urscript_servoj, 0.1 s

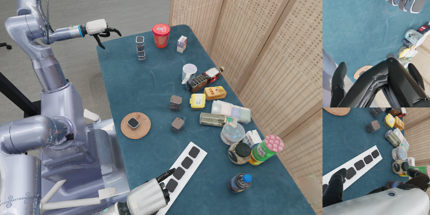R joints -1 -63 3 -95 -98 99 8, 293 -372 255, 57 50 -65, 77 -5 64, 105, tips 7 68 141, 1 160 142, -13 80 91, -31 83 85, -46 81 73. L joints 2 -58 3 -104 97 95 0, 271 387 221, 44 -45 -77, 85 -5 52, 104, tips 18 68 138, 28 162 136, 33 73 86, 42 80 64, 58 79 56. Camera 252 -503 907, 17 50 -85, 95 -32 0
servoj([-0.0257, -1.0960, 0.0505, -1.6604, -1.7124, 1.7295, 0.1417]) # right
rq_move(0) # right
set_thumb([0.007, 0.068, 0.141]) # right
set_index([0.001, 0.160, 0.142]) # right
set_middle([-0.013, 0.080, 0.091]) # right
set_ring([-0.031, 0.083, 0.085]) # right
set_little([-0.046, 0.081, 0.073]) # right
servoj([0.0435, -1.0194, 0.0493, -1.8150, 1.6865, 1.6612, -0.0075]) # left
rq_move(0) # left
set_thumb([0.018, 0.068, 0.138]) # left
set_index([0.028, 0.162, 0.136]) # left
set_middle([0.033, 0.073, 0.086]) # left
set_ring([0.042, 0.080, 0.064]) # left
set_little([0.058, 0.079, 0.056]) # left

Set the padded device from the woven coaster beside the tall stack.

servoj([0.0356, -1.0240, 0.0539, -1.8223, 1.7009, 1.6520, 0.0165]) # left
rq_move(51) # left
set_thumb([0.017, 0.074, 0.135]) # left
set_index([0.029, 0.156, 0.137]) # left
